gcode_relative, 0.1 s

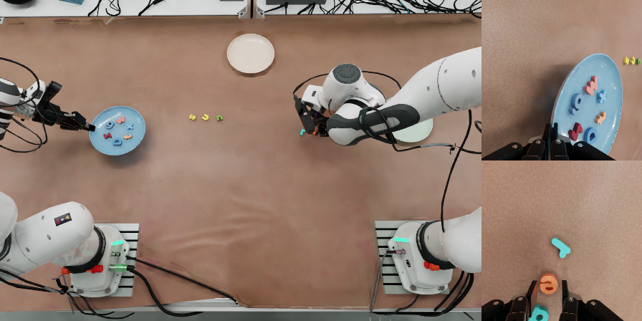R 418 -231 28, 0 -1 -100, 95 30 0, 32. L 412 602 77, -5 -65 -76, -1 -76 65, 5. Camera -36 52 1027, 32 1 -95, -1 -100 -1

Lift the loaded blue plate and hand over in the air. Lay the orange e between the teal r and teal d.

T1 G91 G1 X-0.2 Y-0.2 Z9.6 A1.1 B1.6 C-4.0 S31.8
T2 G91 G1 X1.4 Y-25.9 Z3.7 A-0.3 B-0.1 C0.1 S0.0
